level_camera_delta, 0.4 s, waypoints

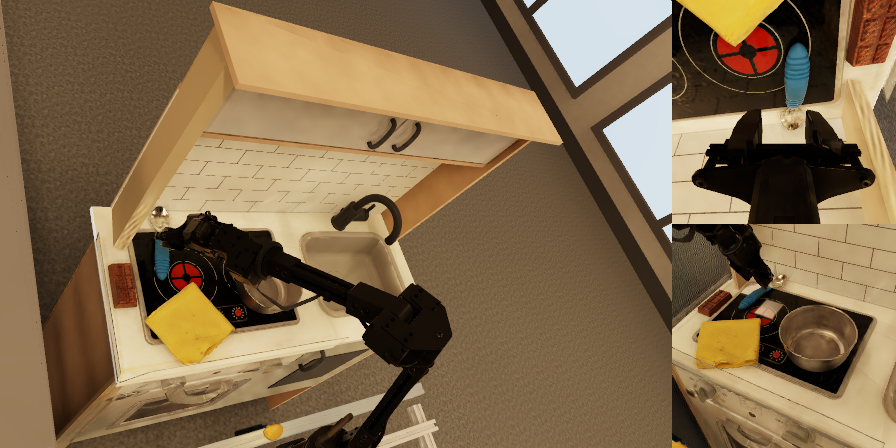R 202 727 493, -11 87 48, -98 -1 -21, 40. Camera 790, 45 67 59, 83 -56 0

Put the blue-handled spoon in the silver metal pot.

R491510491502500499499
